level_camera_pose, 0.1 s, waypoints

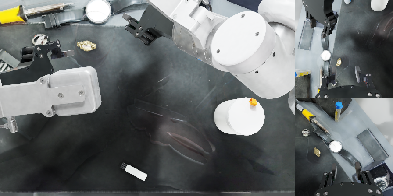R 35 575 176, -42 79 44, 55 -16 82, 41. L -72 548 71, 53 79 31, 20 24 -95, 41. Camera 726, 8 100 6, 100 -8 0
R509644294458579544555484582041 L482637268553579531520524405041

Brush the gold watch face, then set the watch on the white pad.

R503647292459584537547485587040 L487641260550584521506521402040
